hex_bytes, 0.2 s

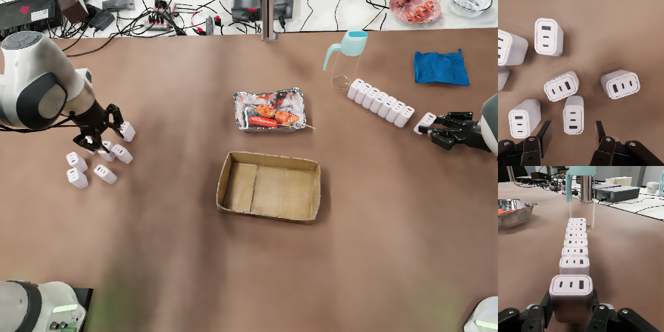R 485 736 508, -66 44 61, 68 0 74, 44. L -431 693 450, 1 100 0, 55 -1 84, 54. Camera 782, -5 89 46, 100 5 0

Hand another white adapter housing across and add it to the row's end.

8008017FB8008027FFF4B80080080080080080064E
